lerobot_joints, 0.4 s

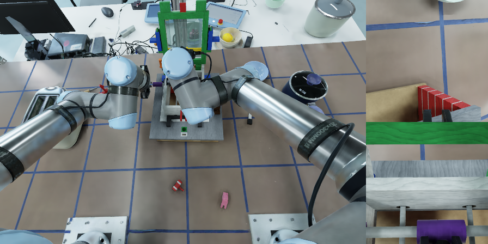R joints 114 -68 93 -140 -103 24, 622 -10 202, 44 -3 -90, -5 -100 1, 22. L joints -100 -107 -106 -26 95 -95, 644 148 191, 51 -1 -86, 86 -4 51, 11. Camera 182 -28 795, 41 4 -91, -2 -100 -6
{"right_j1.pos": 114.2, "right_j2.pos": -67.7, "right_j3.pos": 92.8, "right_j4.pos": -139.8, "right_j5.pos": -102.9, "right_j6.pos": 24.5, "right_grip.pos": 25, "left_j1.pos": -99.9, "left_j2.pos": -107.0, "left_j3.pos": -106.0, "left_j4.pos": -26.3, "left_j5.pos": 94.6, "left_j6.pos": -94.9, "left_grip.pos": 13}

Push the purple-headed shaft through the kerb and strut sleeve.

{"right_j1.pos": 114.2, "right_j2.pos": -67.7, "right_j3.pos": 92.8, "right_j4.pos": -139.8, "right_j5.pos": -102.9, "right_j6.pos": 24.5, "right_grip.pos": 25, "left_j1.pos": -100.4, "left_j2.pos": -107.2, "left_j3.pos": -105.6, "left_j4.pos": -26.4, "left_j5.pos": 94.9, "left_j6.pos": -95.3, "left_grip.pos": 6}
